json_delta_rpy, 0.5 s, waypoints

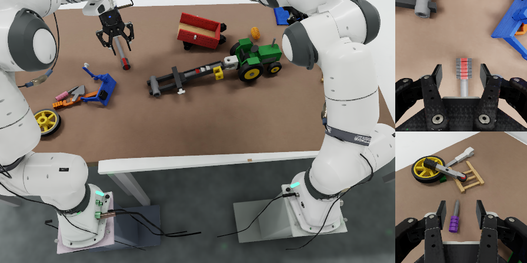R 570 -468 148, -51 -62 -60, -78 62 2, 46. L 550 274 91, -36 -12 -93, -31 95 -1, 58. Camera -235 17 914, 44 -3 -90, -6 -100 0

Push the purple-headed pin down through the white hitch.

{"right": {"position": {"x": 13.6, "y": -8.8, "z": -46.7}, "rotation": {"roll": -1.2, "pitch": -0.2, "yaw": -5.3}, "grip": 0.54}, "left": {"position": {"x": -0.1, "y": -0.1, "z": 0.0}, "rotation": {"roll": -0.1, "pitch": 0.1, "yaw": 0.0}}}
